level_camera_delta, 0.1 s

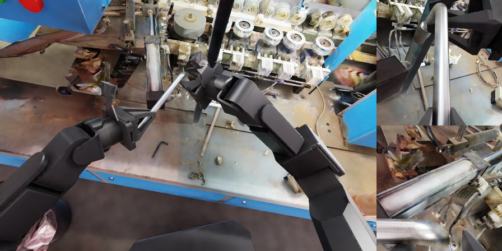R 34 422 353, -68 41 62, 56 -27 79, 37. L -52 429 238, 73 31 61, 68 -43 -59, 14. Camera 766, 8 89 44, 100 -9 0

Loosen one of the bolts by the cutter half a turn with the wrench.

R499501502500500500501 L502500498500501500486
